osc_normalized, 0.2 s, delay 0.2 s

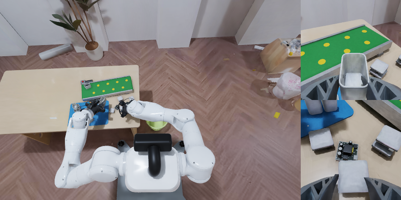R 450 219 47, 37 51 -78, 87 -49 8, 37. L 467 364 133, 81 -32 -50, -37 -93 1, 30. Camera -83 3 1227, 46 1 -89, 0 -100 -1

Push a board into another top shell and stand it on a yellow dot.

[-0.003, -0.139, 0.137, -0.223, -0.389, 0.500, 0.28, 0.016, -0.174, 0.013, 0.002, -0.009, -0.119, 0.45]
